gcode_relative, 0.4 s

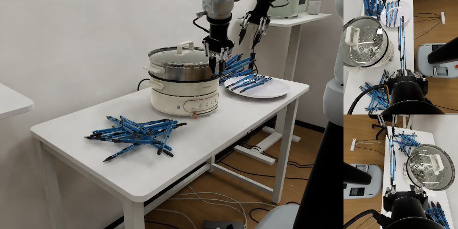R 429 -110 262, 16 34 -93, 99 -3 16, 55. L 374 165 220, 15 -28 -95, -99 -5 -14, 23. Camera -132 948 483, 61 -69 -40, -75 -66 0

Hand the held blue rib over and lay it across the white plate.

T1 G91 G1 X-5.3 Y25.5 Z19.6 A-0.8 B-0.4 C0.4 S55.2
T2 G91 G1 X24.0 Y-48.7 Z22.3 A-0.4 B-0.9 C-1.7 S0.0
